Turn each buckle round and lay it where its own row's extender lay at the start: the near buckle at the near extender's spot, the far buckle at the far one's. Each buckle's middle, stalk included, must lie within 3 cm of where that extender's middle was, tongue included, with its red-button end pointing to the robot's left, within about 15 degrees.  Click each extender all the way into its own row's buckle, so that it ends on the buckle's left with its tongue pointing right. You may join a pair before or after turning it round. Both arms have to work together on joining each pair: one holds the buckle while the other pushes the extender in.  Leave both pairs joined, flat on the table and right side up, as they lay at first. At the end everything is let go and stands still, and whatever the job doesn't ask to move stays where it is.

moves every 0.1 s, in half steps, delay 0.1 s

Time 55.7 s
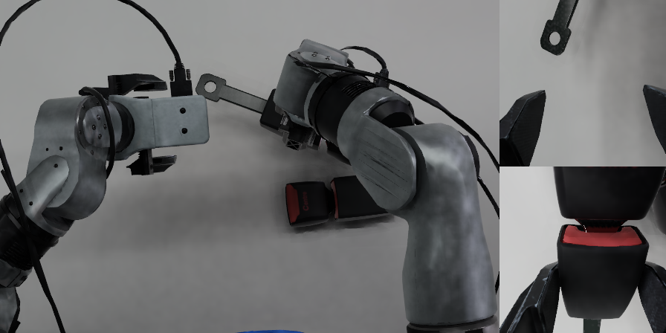C579 R515727309500600502461502408050e530651280 L477718307536590525507524403069e436682257

R527508482496548500490
R517506485496570500490
R505506486494592502490e524532506
R495504488494608504490e532538504
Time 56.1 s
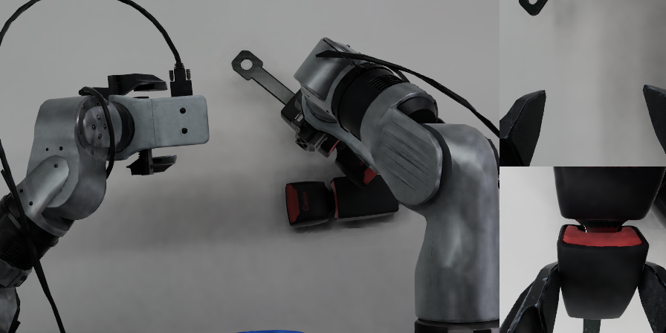C579 R520728308502600503430503429050e535652281 L477718307536590525507524403069e436682257

R491500489496610506490
R485496489495610508490
R483498489495612508490
R481502485493612508490
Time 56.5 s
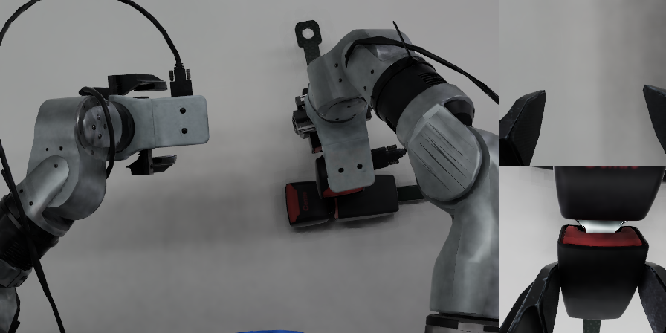C579 R522728309503600502401503489050e542656281 L477718307536590525507524403069e436682257

R483504485494614506490
R487504485496614506490
R489504487496614506490e522514496
R490504497496586504490e512522499
